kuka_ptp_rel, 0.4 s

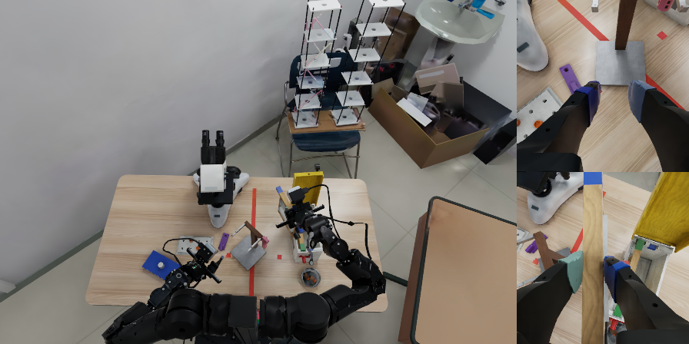R joints 58 58 -39 117 72 -22 -68, 347 -124 363, 62 31 -72, 45 -90 0, 16. L joints 26 -60 10 123 -39 -4 16, 232 122 195, 61 -54 -57, -66 -75 -1, 24. Camera -104 -26 1325, 52 1 -85, 3 -100 1

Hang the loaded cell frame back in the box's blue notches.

R: PTP_REL {A1 -10.77, A2 4.30, A3 2.53, A4 -2.25, A5 -2.88, A6 -0.79, A7 8.35}
R: GRIP(0.0)
L: GRIP(24.4)
